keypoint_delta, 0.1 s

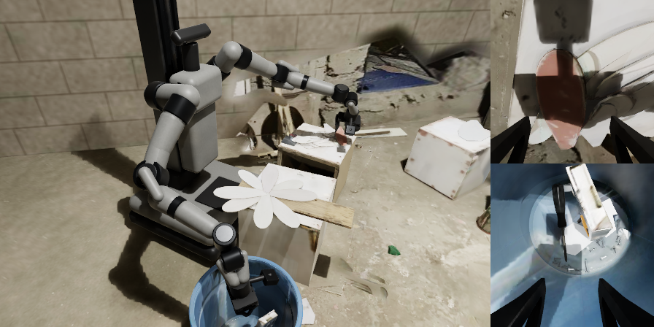R -2 838 481, 13 99 2, 34 -3 -94, 44. L 481 689 1285, -7 96 28, -97 -13 18, 68. Base. Camera 1064, 0 56 83, 100 0 0

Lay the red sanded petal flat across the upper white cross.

R498476500499501505502501497 L502503503491497504500501504 B500500500
